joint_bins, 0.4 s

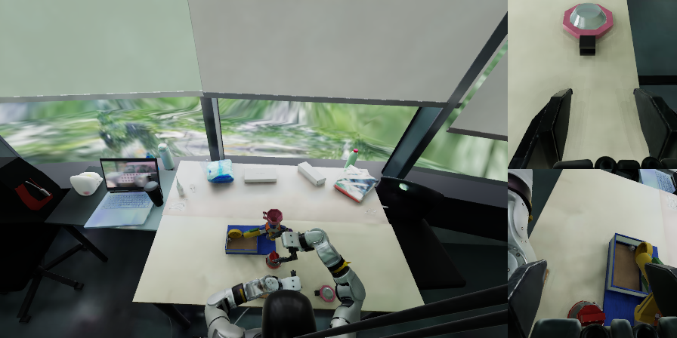R joints -73 -44 31 5 31 29 75, 300 11 223, -4 85 -52, 95 19 24, 74. L joints -45 27 -55 -13 -31 41 -25, 208 -106 36, 2 -83 -56, -100 -3 1, 46. Camera -73 66 1016, 70 4 -71, 6 -100 0

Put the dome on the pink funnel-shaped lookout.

126 128 129 129 128 128 129 228 117 114 127 147 129 129 125 145
